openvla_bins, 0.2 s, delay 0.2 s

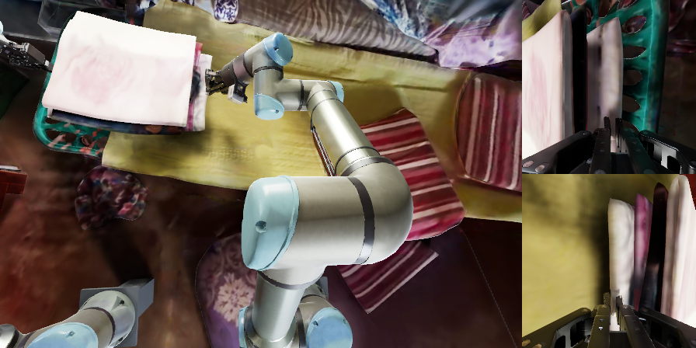R -170 -279 820, -71 7 70, -70 -18 -69, 9. L -638 -321 760, 54 20 82, -84 4 54, 9. Camera 836, 11 -17 -98

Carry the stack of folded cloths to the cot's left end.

128 128 130 128 124 129 0 127 129 130 128 132 127 0
